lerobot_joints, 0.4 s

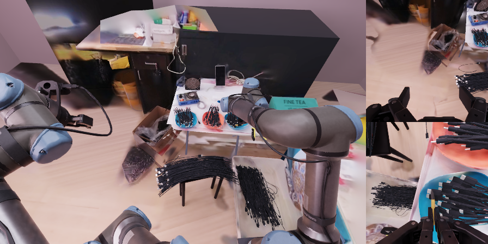R joints -85 -126 -85 -61 89 -91, 691 -383 40, -1 0 -100, 99 10 -1, 6. L joints -45 -53 -109 -86 72 40, 370 366 426, 49 2 -87, 2 -100 -1, 88. Camera -83 16 921, 68 -4 -74, -5 -100 0
{"right_j1.pos": -85.1, "right_j2.pos": -125.5, "right_j3.pos": -84.8, "right_j4.pos": -60.7, "right_j5.pos": 88.6, "right_j6.pos": -91.2, "right_grip.pos": 7, "left_j1.pos": -45.1, "left_j2.pos": -53.2, "left_j3.pos": -109.0, "left_j4.pos": -85.9, "left_j5.pos": 72.1, "left_j6.pos": 40.0, "left_grip.pos": 100}

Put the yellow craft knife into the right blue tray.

{"right_j1.pos": -85.0, "right_j2.pos": -124.2, "right_j3.pos": -81.3, "right_j4.pos": -65.4, "right_j5.pos": 88.9, "right_j6.pos": -88.2, "right_grip.pos": 52, "left_j1.pos": -45.1, "left_j2.pos": -53.2, "left_j3.pos": -109.0, "left_j4.pos": -85.9, "left_j5.pos": 72.1, "left_j6.pos": 40.0, "left_grip.pos": 100}
